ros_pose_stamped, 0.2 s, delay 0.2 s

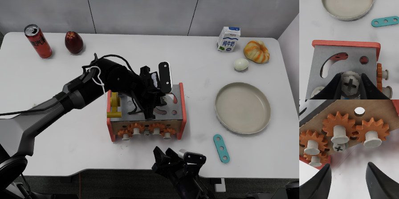R 159 -62 116, 77 42 -48, 6 -80 -60, 39. L 286 -47 224, 13 -57 -81, -99 -13 -6, 20. Camera -2 -5 851, 41 -1 -91, 3 -100 3
right_pose: {position: {x: 0.1588, y: -0.0617, z: 0.1162}, orientation: {x: -0.854, y: 0.110, z: -0.413, w: 0.298}}
right_gripper: {position: 0.0393}
left_pose: {position: {x: 0.2859, y: -0.0473, z: 0.2244}, orientation: {x: 0.710, y: -0.634, z: 0.248, w: 0.177}}
left_gripper: {position: 0.0196}

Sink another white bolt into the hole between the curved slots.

right_pose: {position: {x: 0.1591, y: -0.0617, z: 0.1162}, orientation: {x: -0.854, y: 0.110, z: -0.413, w: 0.298}}
right_gripper: {position: 0.0384}
left_pose: {position: {x: 0.2993, y: -0.0518, z: 0.2200}, orientation: {x: 0.722, y: -0.615, z: 0.259, w: 0.181}}
left_gripper: {position: 0.0000}
